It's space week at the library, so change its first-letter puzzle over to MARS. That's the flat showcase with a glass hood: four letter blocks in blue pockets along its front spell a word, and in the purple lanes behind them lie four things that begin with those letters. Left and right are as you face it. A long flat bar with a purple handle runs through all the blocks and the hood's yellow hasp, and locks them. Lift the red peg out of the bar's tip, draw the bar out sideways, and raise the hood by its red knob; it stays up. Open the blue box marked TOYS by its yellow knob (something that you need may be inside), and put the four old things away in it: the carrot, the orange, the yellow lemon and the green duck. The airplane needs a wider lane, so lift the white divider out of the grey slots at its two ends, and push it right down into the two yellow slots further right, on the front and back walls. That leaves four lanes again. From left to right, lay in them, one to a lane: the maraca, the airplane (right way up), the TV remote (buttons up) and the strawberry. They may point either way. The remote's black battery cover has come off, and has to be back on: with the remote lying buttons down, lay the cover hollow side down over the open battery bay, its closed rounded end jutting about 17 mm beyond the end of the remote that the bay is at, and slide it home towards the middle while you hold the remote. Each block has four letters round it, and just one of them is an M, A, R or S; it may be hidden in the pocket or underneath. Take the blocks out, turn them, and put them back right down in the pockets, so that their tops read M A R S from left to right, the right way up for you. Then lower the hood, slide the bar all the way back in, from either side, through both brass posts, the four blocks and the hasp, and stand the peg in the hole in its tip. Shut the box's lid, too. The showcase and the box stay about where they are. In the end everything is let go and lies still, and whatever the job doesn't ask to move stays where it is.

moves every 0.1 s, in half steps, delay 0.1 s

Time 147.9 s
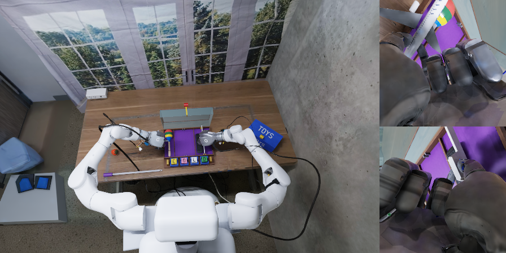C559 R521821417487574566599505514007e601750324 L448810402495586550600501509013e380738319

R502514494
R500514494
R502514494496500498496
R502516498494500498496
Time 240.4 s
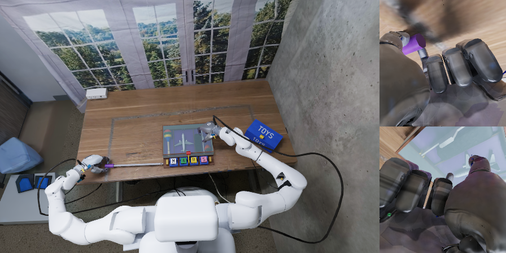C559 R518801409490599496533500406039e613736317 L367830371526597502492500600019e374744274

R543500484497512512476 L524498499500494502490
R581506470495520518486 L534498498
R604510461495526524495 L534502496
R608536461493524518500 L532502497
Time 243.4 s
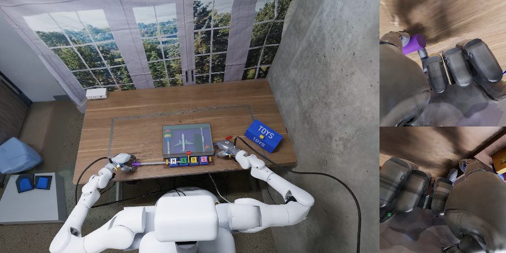C559 R539832398463593497508500400011e618741297 L411830374525597503488500599019e378745257

L564500505
L560498505
L556498503
L554498502
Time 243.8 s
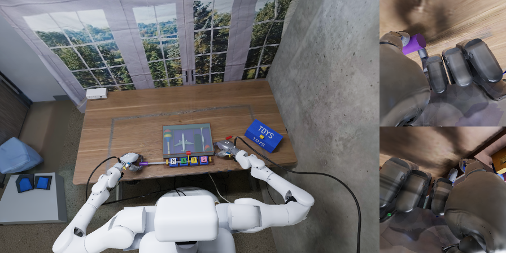C559 R539832398463593497508500400011e618741297 L423830375525597503489500599019e379748257

L554500504
L556500505
L552500504
L548498502
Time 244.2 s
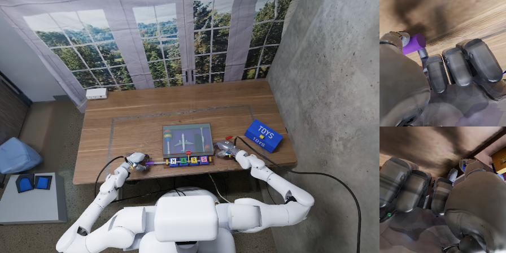C559 R539832398463593497508500400011e618741297 L432830376525597503489500599019e380751258

L528498501
L514498501
L506498502
L504498500
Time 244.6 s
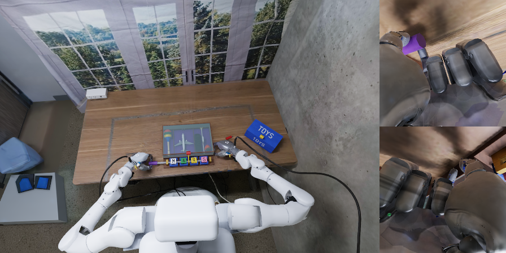C559 R539832398463593497508500400011e618741297 L437830376525597502489500599019e381753259

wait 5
L510500500
L516500501
L526500501
L532500503
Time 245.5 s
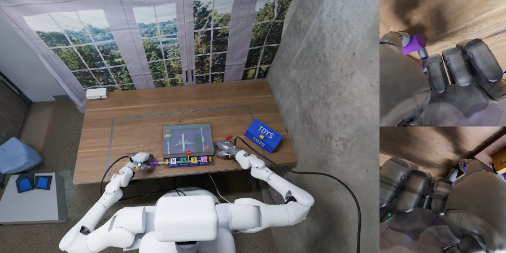C559 R539832398463593497508500400011e618741297 L439830376525597503489500599019e382754259

L536500504
L536500502
L538500502
L538498504
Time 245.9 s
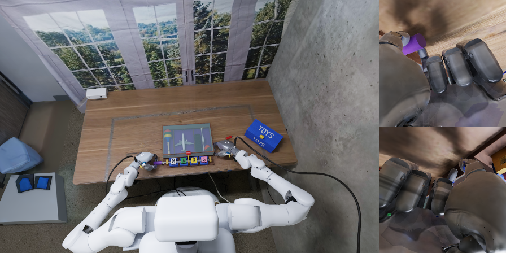C559 R539832398463593497508500400011e618741297 L445830376524597503489500599019e383757260

L536498504
L534498504
L522498503
L510498502
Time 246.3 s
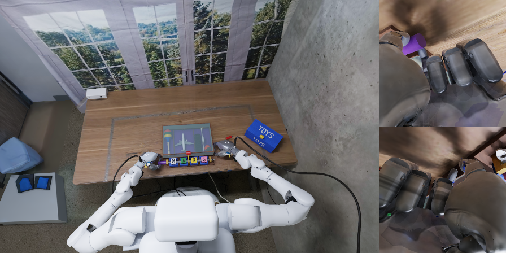C559 R539832398463593497508500400011e618741297 L451830377524597502489500599019e385760262

L506498500
L504498500
L504498500
L504498500
L504498500
L504498500
L504498500
L504498500
L504498500
L504498500
L504498500
R512482503 L504498500500500498518
R526466503 L504498500500500498518
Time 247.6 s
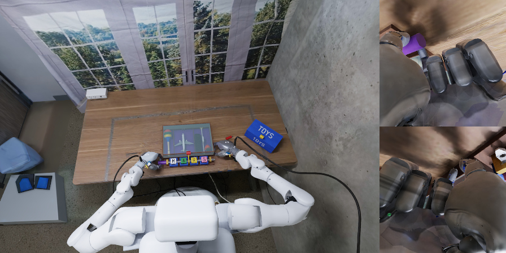C559 R540831397462593496508499400011e618740297 L452830377525597503489500599024e385760262

R537466514505496486500 L500502500500500500508
R539474520507492470500 L494506500
R533482530512488456506 L494506500
R528486539516486447506e491520512 L494506500
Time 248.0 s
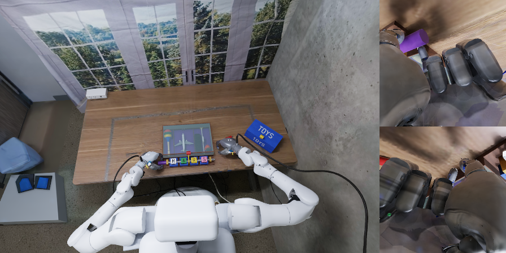C559 R548827400482598499513501401012e619737298 L453829377525597503490500599032e385760262

R520488541517486445507e483538517 L482484499
R512490539514486449505 L472464499
R512492539514484449507 L452430500502492496500
R512494539514484447505 L438410497504486492500
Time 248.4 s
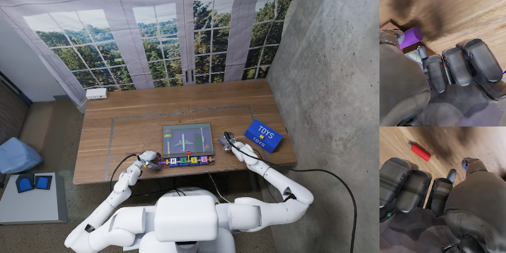C559 R555827408524596510525504403020e616742303 L448823377528596503487501599032e384756259

R512496537514484447506 L424396497504480490500
R510498535512484447505 L418390496505478488500
R511502529510488456505 L420392498507478488500
R505502522507490468500 L424396499507478488500
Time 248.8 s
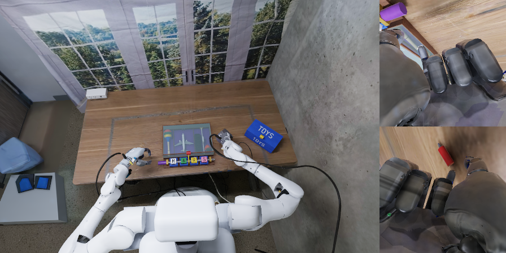C559 R560826415557579523537501407026e611748309 L433802376536593510473500596032e384751248

R503502512503496484500 L442420497504482490500
R500502504 L456440500504486494500
L478468499502494498500
L492488500
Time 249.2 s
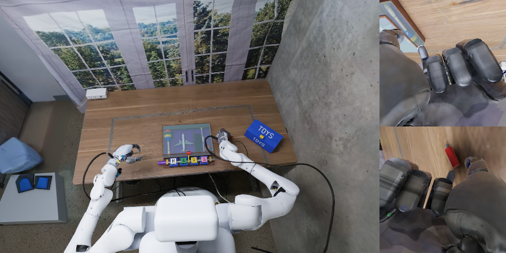C559 R560826417562575525538500408027e609750311 L425791376539591515464500593032e387751242

hold
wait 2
R507508516
R513516531
R518522539500498500500
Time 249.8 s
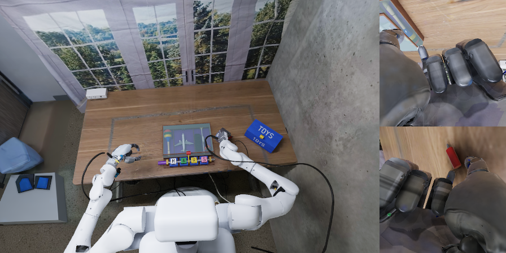C559 R561827419562574526538500408027e608750312 L424790376539591515464500593032e387751241

R518526543
R515524527
R506522510
R498522502
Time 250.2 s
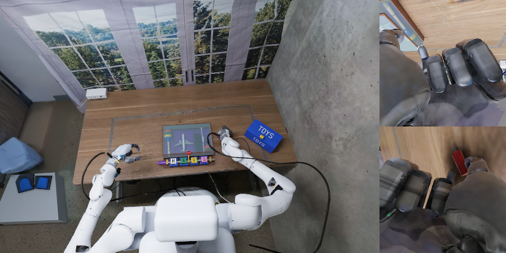C559 R564832425562574526539500408027e606752314 L425790376539591515464500593032e387751241

R498522500
R500514498
R500506496
R500504498500500500471
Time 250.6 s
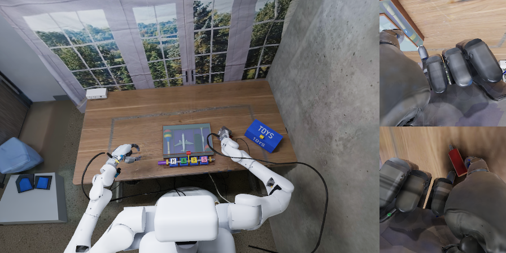C559 R564835426562574526539500408027e605753315 L425790376539591515464500593032e387751241

R500504498500500500471
R500504498500500500489
R498502498498500500489
R498502498498500500489
hold
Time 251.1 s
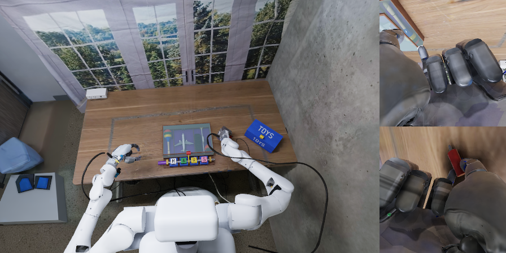C559 R564835426562574526539500408013e605753315 L425790376539591515464500593032e387751241

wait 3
R500478498
R500454498
R496422498504504508490
R494400498507508516490
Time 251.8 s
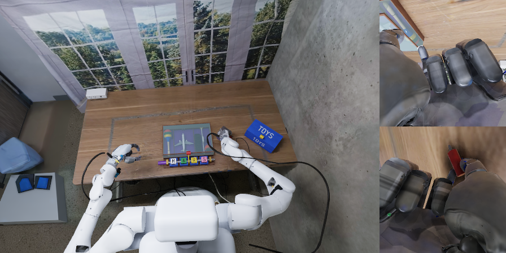C559 R563831423561576524539498408013e607751314 L425790376539591515464500593032e387751241

R489392483511516529490
R483392469510522539490
R480412459510524544490
R478432457510526546490
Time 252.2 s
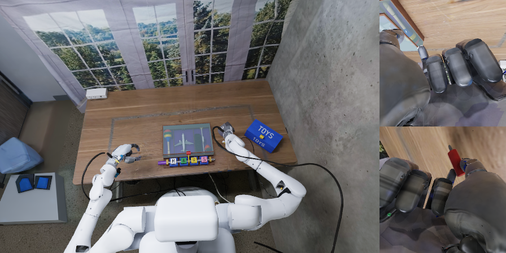C559 R558809418540589521522513403013e614742307 L425790376539591515464500593032e387751241

R478460449510528546490
R474472447510526548490
R473488443508526548490e511504434
R474494445508528546490e503524430
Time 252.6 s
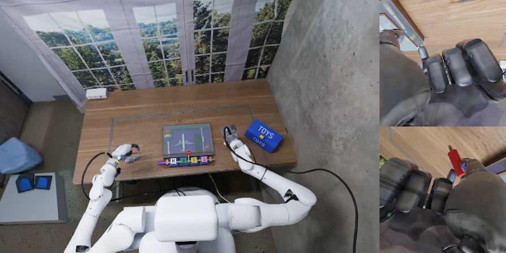C559 R553803410513597522499522402013e618739298 L425790376539591515464500593032e387751241

R471504439506528552490
R469510439506528552490
R473510441506528550490e471570397
R469516439506528552490
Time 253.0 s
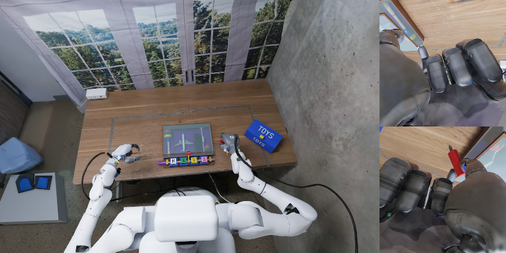C559 R546802399479593529469522408013e615748280 L425790376539591515464500593032e387751241

R473524441506530554490
R473534441504530554490
R474550445504530550490
R478564449504528548490
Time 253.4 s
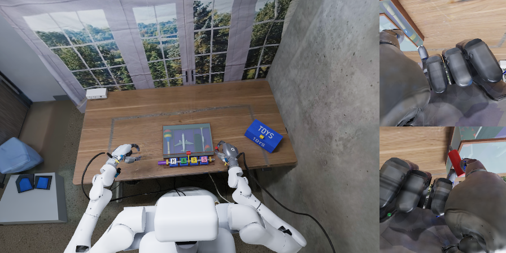C559 R540806390455580540448512416013e605760260 L425790376539591515464500593032e387751241

R482562457502520538490
R491552468501516526490
R497526484499508512490
R498512492
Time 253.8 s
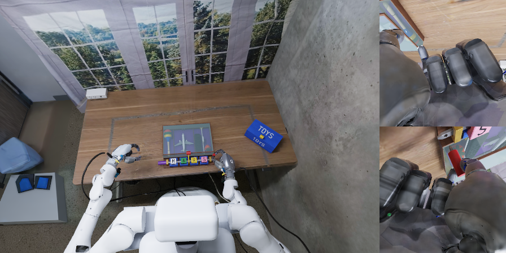C559 R537816383443567548435500424013e594765247 L425790376539591515464500593032e387751241

hold
R502496502
R502496502
R502496502
R502496502
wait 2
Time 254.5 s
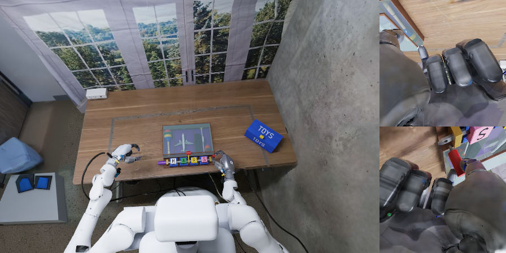C559 R536816383443567548435499424013e593765246 L425790376539591515464500593032e387751241

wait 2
R502510500
R502520502
R502526502
R498524500
R498522500
